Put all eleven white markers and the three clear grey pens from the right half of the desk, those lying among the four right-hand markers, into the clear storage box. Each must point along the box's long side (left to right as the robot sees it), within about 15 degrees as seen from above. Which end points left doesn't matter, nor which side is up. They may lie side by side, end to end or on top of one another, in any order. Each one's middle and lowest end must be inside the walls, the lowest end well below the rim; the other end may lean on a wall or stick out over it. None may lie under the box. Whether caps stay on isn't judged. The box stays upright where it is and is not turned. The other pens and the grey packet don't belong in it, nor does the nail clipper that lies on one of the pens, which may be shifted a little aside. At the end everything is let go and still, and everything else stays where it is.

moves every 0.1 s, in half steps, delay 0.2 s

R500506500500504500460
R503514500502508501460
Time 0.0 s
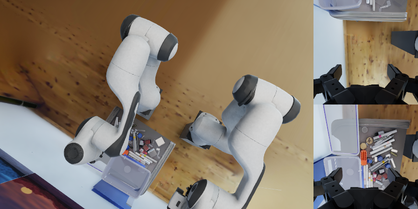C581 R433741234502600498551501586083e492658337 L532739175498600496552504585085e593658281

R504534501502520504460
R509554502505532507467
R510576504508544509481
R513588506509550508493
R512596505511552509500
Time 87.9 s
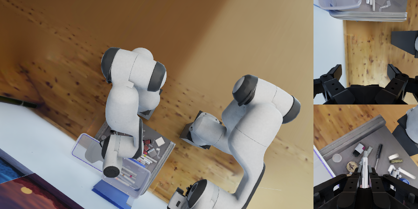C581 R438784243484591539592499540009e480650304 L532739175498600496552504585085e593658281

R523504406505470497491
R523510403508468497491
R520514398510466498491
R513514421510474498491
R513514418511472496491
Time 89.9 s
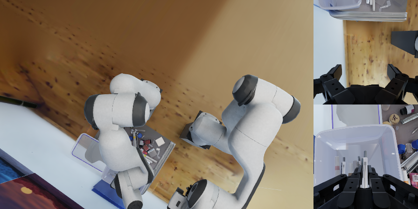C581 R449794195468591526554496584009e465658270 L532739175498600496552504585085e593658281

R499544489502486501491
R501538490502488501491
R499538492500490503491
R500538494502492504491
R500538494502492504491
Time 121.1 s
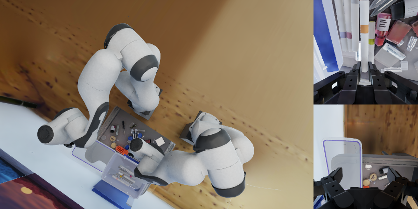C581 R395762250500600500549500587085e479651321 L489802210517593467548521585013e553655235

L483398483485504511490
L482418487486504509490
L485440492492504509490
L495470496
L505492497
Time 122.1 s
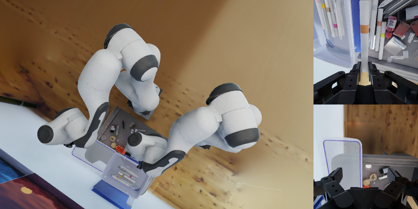C581 R395762250500600500549500587085e479651321 L485784209511590458546533582013e563652266

L500506503506502500490
L499506504
L496506505
L496504505
L496504505
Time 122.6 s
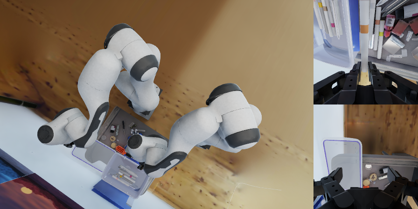C581 R395762250500600500549500587085e479651321 L486784208512591460547530583013e563652266

L496504505
L497504503
L497504503
L499504502
L499504502
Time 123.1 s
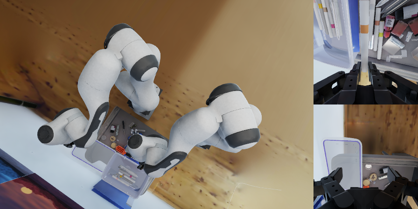C581 R395762250500600500549500587085e479651321 L485784209511591460547530583013e563652266

hold
hold
hold
hold
hold
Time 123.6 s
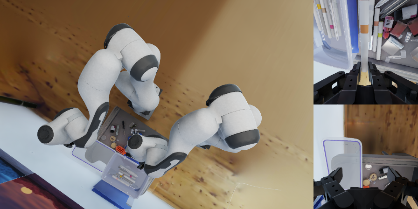C581 R395762250500600500549500587085e479651321 L486785209511591461547530583013e562652264

hold
L491498489
L483496480
L463496457496500502490
L445494436495500503490
L442498439496498505490
L435502438498496506490
L430502437498496506490
L426500433498496506490
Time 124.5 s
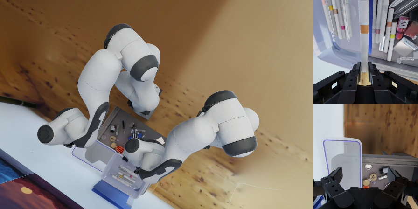C581 R395762250500600500549500587085e479651321 L479783200509590457548534581013e558652256

L424502429498496506490
L423506424498496506490
L424510426498496506490
L436534431499494504490
L446556440497492503490
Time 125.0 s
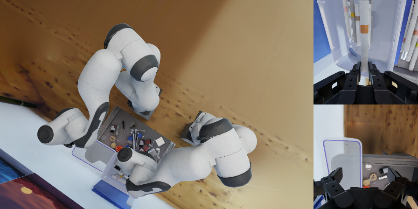C581 R395762250500600500549500587085e479651321 L468784188506589455548537580013e553654233

L454570452496492502490
L464554468497494500490
L467544474496494502490
L467530471493496502490
L471522467490496502490
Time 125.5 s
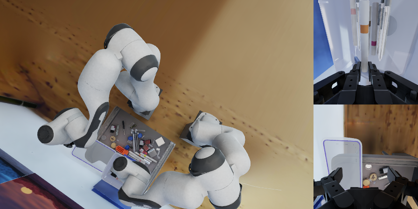C581 R395762250500600500549500587085e479651321 L463796181507590458546535582013e548663213

L472518468490496502490
L474510472489496504490
L476506473489496504490
L476502473489496504490
L476500473490496502490
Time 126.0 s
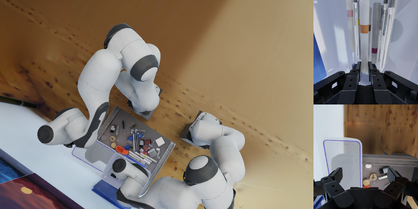C581 R395762250500600500549500587085e479651321 L461803178507590458545535582013e545668206

L476498473490496502490
L476496473490496505490
L477494475490496505490
L476494476490496505490
L477490477489498504514
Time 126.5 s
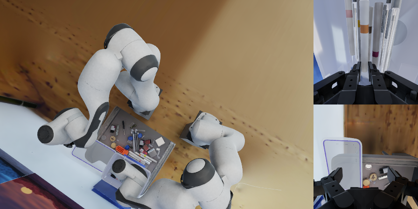C581 R395762250500600500549500587085e479651321 L461806177507590458545535582013e543670204

L477486480489498504505
L477484480489498504505
L480482480489496504500
L482482481490496505500
L480482480490496505500
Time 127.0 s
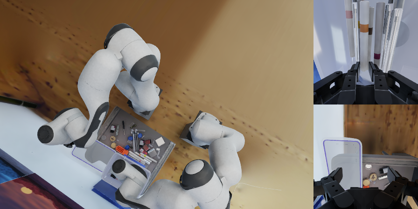C581 R395762250500600500549500587085e479651321 L460807177507590458545535582018e543671203

L483484483492498503500
L488490489
L493494496
hold
hold
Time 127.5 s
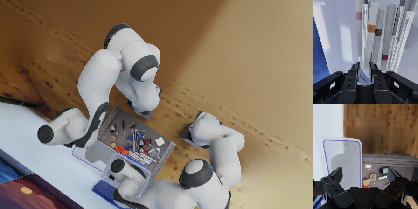C581 R395762250500600500549500587085e478651320 L458805174506588454543539581018e542671204

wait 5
L505488504
L506478508
L514446520501504498500
L523414528501510498500
L541384541500514497500
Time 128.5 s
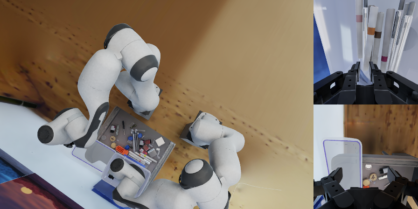C581 R395762250500600500549500587085e478651320 L456804176505589454544539581018e543669206

L559362551497520497500
L577386564496516499500
L593418570494512498500
L600452571494506498500
L600478571496502499500
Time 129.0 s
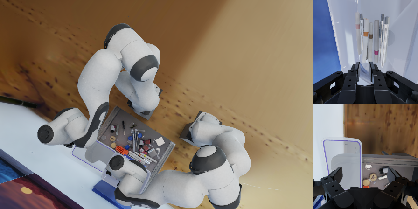C581 R395762250500600500549500587085e478651320 L459786189500591458549536579018e551658223

L595488567497500500500
L589492562
L582502558496504505500
L572510560495506506500
L565516554495508509500
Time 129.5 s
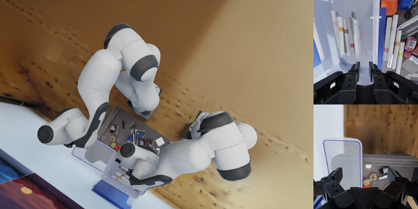C581 R395762250500600500549500587085e478651320 L471787206500592462550533580018e556652246

L552510532496506507500
L540518511496504507500
L531522495496502507500
L524528491496500507500
L522532490499500507500
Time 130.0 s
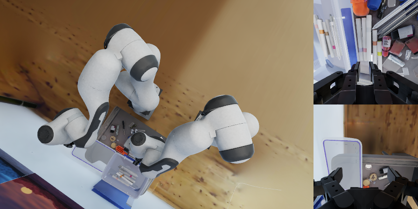C581 R395762250500600500549500587085e478651320 L477791214496592462553534578018e557651255

L518532495
L517532499506500505500
L514526502507500504500
L511526499509498502500e494500439
L511524496507498501500e497502421
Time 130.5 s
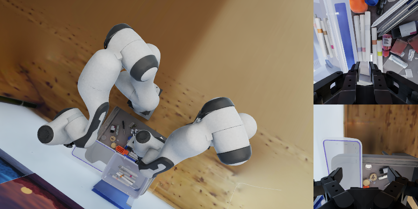C581 R395762250500600500549500587085e478651320 L479795213493591459554538575018e555652252

L508526494507496501500
L507528492508496499500
L507524498507496498500
L506520502507496498500e501506435
L507514504505498497500e501504459
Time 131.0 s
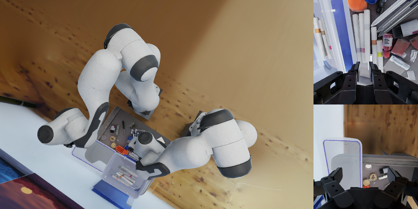C581 R395762250500600500549500587085e478651321 L479798212492591460553538576018e555652243

L508508499
L510506495
L511506494
L512506495
L510506498
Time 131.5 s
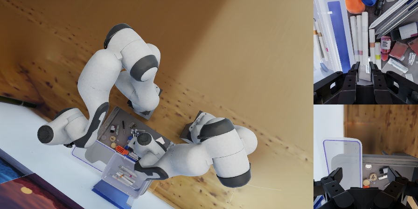C581 R395762250500600500549500587085e478651321 L479799212492592462553536577018e555653237

L507506501
L507504504
L505504504
L505502504
hold
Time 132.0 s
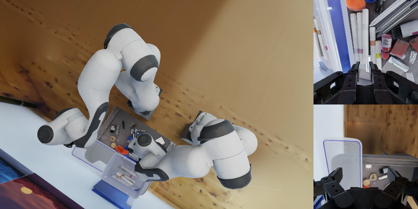C581 R395762250500600500549500587085e478651321 L479799212493592462552536577018e555653236

hold
hold
hold
hold
L497508495
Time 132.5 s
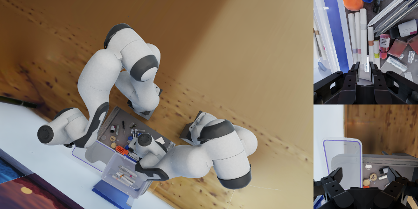C581 R395762250500600500549500587085e478651321 L480800212493592462553535577018e555653235

L494518492499498502500
L492526488
L487532491503494503500
L481532497505494504500
L479528500505494504500
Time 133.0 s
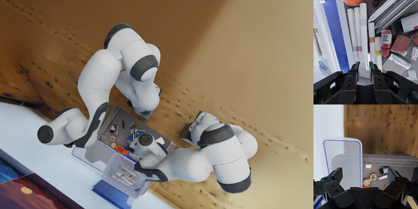C581 R395762250500600500549500587085e478651321 L481802210494592460555537575018e555654230

L479524500502494504500
L480522499
L481516497
L481514497
L481510497
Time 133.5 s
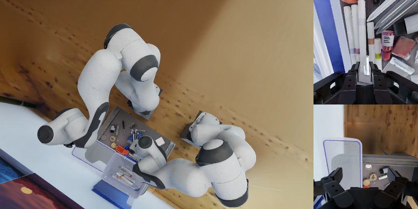C581 R395762250500600500549500587085e478651320 L481806209494593463554534577018e554658220

L483510496
L481508497
L483506498
L483504498
L484502500
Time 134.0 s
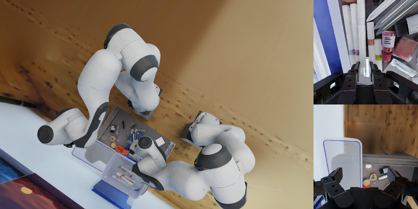C581 R395762250500600500549500587085e478651320 L480808209494593463554534577018e553659217

L484502500
L484502500
L486502501
L489502501
L493502499
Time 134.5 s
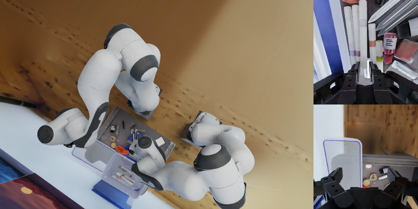C581 R395762250500600500549500587085e478651320 L479808209493592462552536577018e552660216

hold
hold
hold
hold
hold
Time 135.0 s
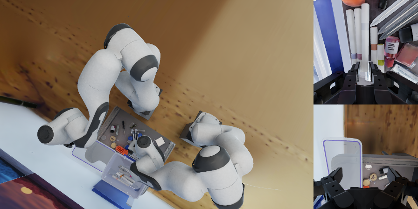C581 R395762250500600500549500587085e478651320 L478808209493592462552536578018e552660215

hold
L503498500500502500482
L503498500500502500482
L503498500500502500483
L503498500501500498487
L503498500501500498487
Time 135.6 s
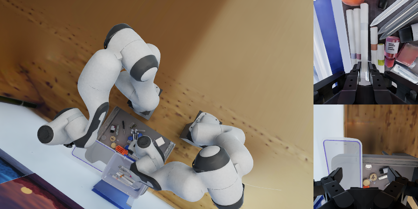C581 R395762250500600500549500587085e478651320 L478808208493592461552536578013e552660215

L503498500501500498487
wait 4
L506490505
L510480506
L518464507
L527448505
L530424497497502500490
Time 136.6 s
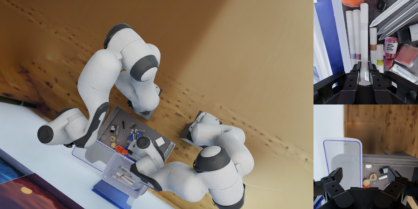C581 R395762250500600500549500587085e478651320 L478807210494593465552533579013e553659219

L530406484497500500490
L522392469494500500490e542456789
L508378457495500503490e562472751
L493376462493500508490e573484694
L480382474497500513490e579490641
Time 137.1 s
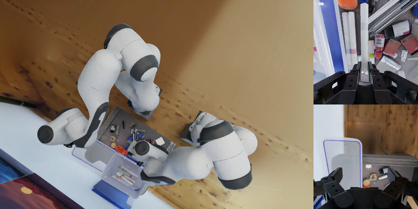C581 R395762250500600500549500587085e478651320 L482799211500597475552522583013e556652240

L482408487495502512490
L497446497495502506490
L507476504
L512492505
L510494504
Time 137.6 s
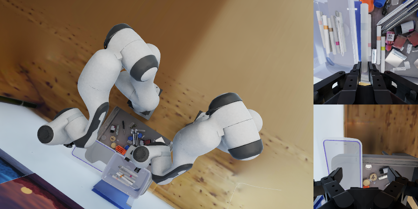C581 R395762250500600500549500587085e478651320 L479785208495596474551525582013e563651258

L507492504
L505490504
L503490503
L504490501
L504492498
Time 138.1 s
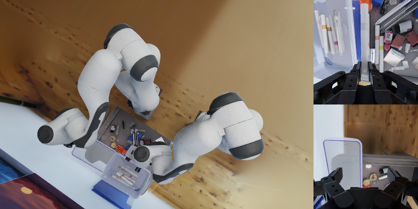C581 R395762250500600500549500587085e478651320 L479785208495597475551524582012e564651258

L504494498
hold
hold
hold
L499504502
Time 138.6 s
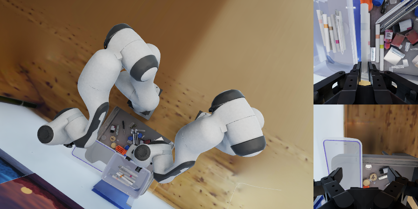C581 R395762250500600500549500587085e478651320 L480784208495596473551526582012e565651260

L497504500
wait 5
L491502489503500500490
L483502477506500500490
L466500454510500501490
L450500433516500500490
L443504426520500499490
L435510422523502498490
L429514420525502498490
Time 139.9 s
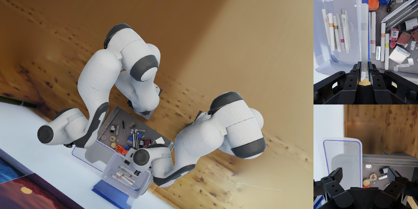C581 R395762250500600500549500587085e478651320 L477782201494597475551524582012e563651255

L426516417525502498490
L439516436520500499490
L444540446516498500490
L451562452513496501490
L456578453511496499490
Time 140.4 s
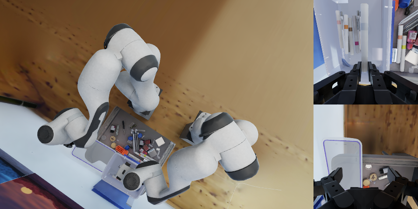C581 R395762250500600500549500587085e478651320 L468782188495599486552515584012e556652239

L461586463510492501490
L464586471506490502490
L466578481505490504490
L470564489502492504490
L470548492500494506490
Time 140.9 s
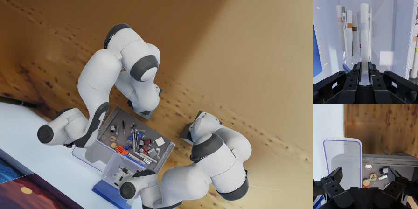C581 R395762250500600500549500587085e478651320 L466795183497600491550509586012e550657224

L471536493499494504490
L473530492499496504490
L474528490497496503490
L474528490498496506490
L475528492498496506490
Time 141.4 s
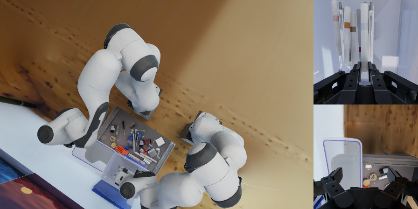C581 R395762250500600500549500587085e478651320 L465801183498600492550508586012e546661218

L477528493499496504490
L477528493499496504490
L475522492499496504514
L474516493499496504506
L476512495498496506506
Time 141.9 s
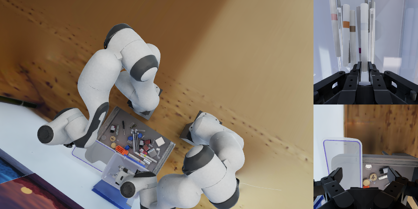C581 R395762250500600500549500587085e478651320 L465804182498600492549508586012e545662216

L477510493498496506500
L478510494498496506500
L478510494499496504500
L481512497
L486510498
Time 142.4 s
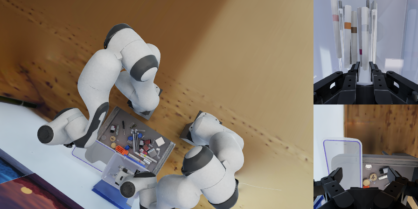C581 R395762250500600500549500587085e478651320 L463805182496600491548510587019e544663215

L491506498
L498502499
L501498498
L503496500
L503496500
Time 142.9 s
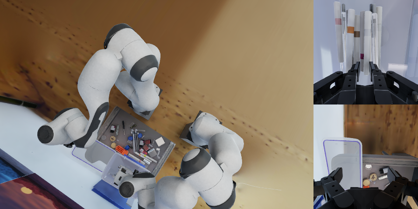C581 R395762250500600500549500587085e478651320 L462807181495600492548510587019e543665213

L503496500
L503496500
L503496500
L503496500
L503496500
L503496500
L503496500
L503496500
L503496500
L503496500
L503496500
L504482501
L506470502
L508434507
L512402513
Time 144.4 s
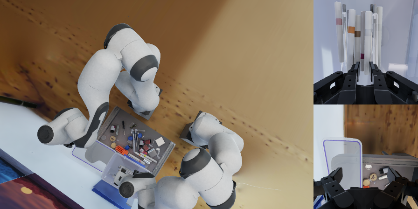C581 R395762250500600500549500587085e478651320 L461806181495599491548510587019e544663215

L532376528500500494500
L551364539497502492500
L577398554493502486500
L594440566493502483500
L604476575495502482500
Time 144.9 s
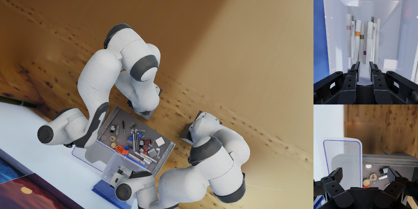C581 R395762250500600500549500587085e478651320 L462786184495599489546512588019e551656227

L585498558499502486500
L580508557499502486500
L578510560498502485500
L581512571497500482500
L564506561498500487500
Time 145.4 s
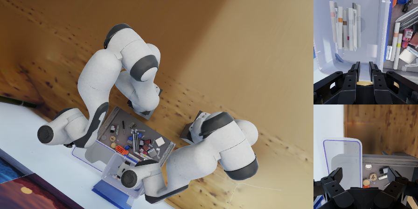C581 R395762250500600500549500587085e478651320 L475784194504599484547512587019e558651244

L562518560495498485500
L563530558493496483500
L566544561492496479500
L554538547493496483500
L544542535495498485500
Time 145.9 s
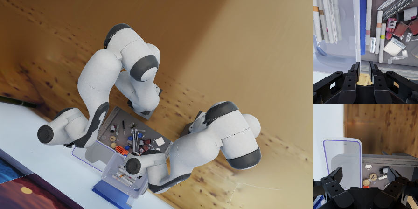C581 R395762250500600500549500587085e478651320 L486788204513597480548511587019e560651251

L534544522496498489500
L529548515498498490500
L524550515501498490500
L517550517505498491500
L511548518508498494500
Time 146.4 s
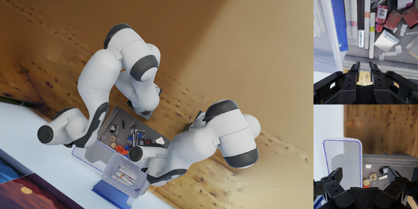C581 R395762250500600500549500587085e478651320 L493793207519594473548515587019e559651251

L505538515510498495500
L502536513510498495500
L501532508508498497500
L499534507507498498500
L499534507508498499500
